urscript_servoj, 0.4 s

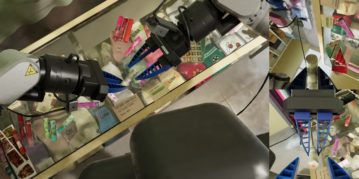R joints -56 -60 48 -93 37 -71 31, 294 -9 203, -36 88 -31, 88 20 -43, 45. L joints -71 81 -66 -120 -45 -48 121, 273 38 183, -15 -75 -64, 87 21 -45, 15. Camera 106 40 950, 18 -4 -98, -23 -97 0
servoj([-0.9821, -1.0388, 0.8431, -1.6182, 0.6402, -1.2408, 0.5368]) # right
rq_move(144) # right
servoj([-1.2449, 1.4206, -1.1554, -2.1017, -0.7855, -0.8371, 2.1039]) # left
rq_move(217) # left

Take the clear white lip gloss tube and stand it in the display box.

servoj([-0.9723, -1.0290, 0.8538, -1.6428, 0.6522, -1.2121, 0.5420]) # right
rq_move(142) # right
servoj([-1.2470, 1.4206, -1.1535, -2.1023, -0.7836, -0.8399, 2.1029]) # left
rq_move(255) # left
